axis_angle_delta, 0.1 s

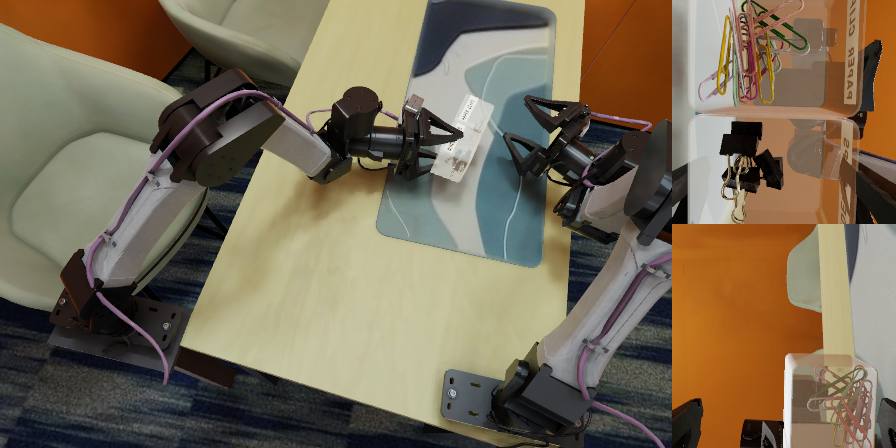R 461 -273 110, 59 80 -1, -2 0 -100, 90. L 398 -162 81, 17 -98 -7, 6 -6 100, 69. Camera -89 -66 707, 43 9 -90, 22 -98 0

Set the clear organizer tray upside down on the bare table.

right position: 0.1 2.0 -2.0; rotation: 0.36 0.86 -0.36 0.3
left position: -0.1 -0.5 1.3; rotation: -0.64 -0.76 -0.14 3.6; gripper: 5.8
